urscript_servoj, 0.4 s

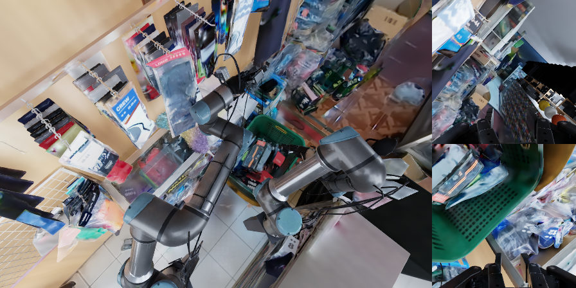R joints 4 -55 133 -136 -39 -88, 361 -601 -52, 75 39 -53, -4 83 55, 31. L joints 35 -51 54 -180 -111 -222, 562 -421 565, 25 -97 -6, -69 -22 69, 51. Camera 139 -9 1252, 31 -16 -94, -47 -88 0
servoj([0.0662, -0.9667, 2.3245, -2.3741, -0.6835, -1.5322]) # right
rq_move(164) # right
servoj([0.6084, -0.8879, 0.9493, -3.1435, -1.9312, -3.8771]) # left
rq_move(108) # left

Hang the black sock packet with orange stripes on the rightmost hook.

servoj([0.2824, -0.6840, 2.0462, -2.6055, -0.9853, -1.0577]) # right
rq_move(161) # right
rq_move(110) # left
